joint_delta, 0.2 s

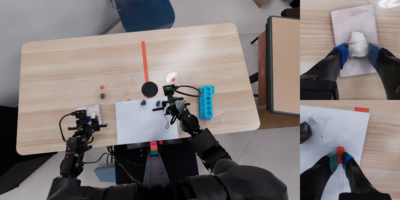R joints 8 10 -30 80 14 -22 -75, 236 -93 21, 10 0 -99, 7 -100 0, 5. L joints 23 -37 4 85 -36 1 25, 224 279 26, 57 -1 -82, -2 -100 0, 27. Camera 142 10 752, 19 -2 -98, -10 -99 0

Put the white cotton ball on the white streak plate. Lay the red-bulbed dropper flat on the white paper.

R502505498503513500507495 L500500500500500500500493
